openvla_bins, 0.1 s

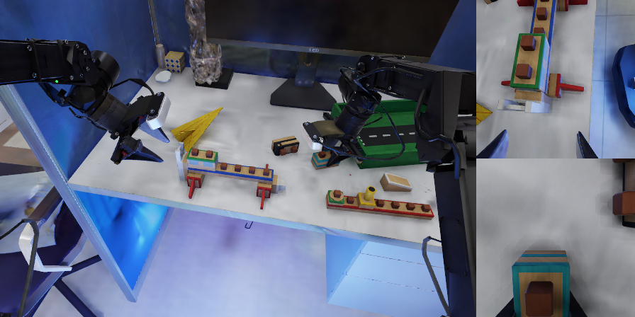R 223 1 742, -27 72 64, -24 -69 68, 31. L -161 -21 615, 63 52 57, -9 78 -62, 52. Camera 536, 3 -71 -71

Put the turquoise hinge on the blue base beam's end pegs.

128 119 119 128 128 128 0 128 128 128 128 128 128 153
